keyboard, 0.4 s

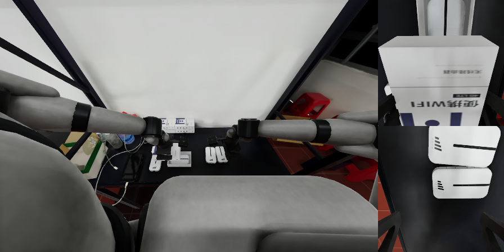R 202 497 301, 1 100 0, -1 0 100, 89. L -106 491 294, 6 99 14, 1 14 -99, 86. Base. Camera 609, 0 72 70, 100 0 0

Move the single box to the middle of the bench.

R> d24 r5 s1 L> d43 f22 s9 i1 e1 l1 x6
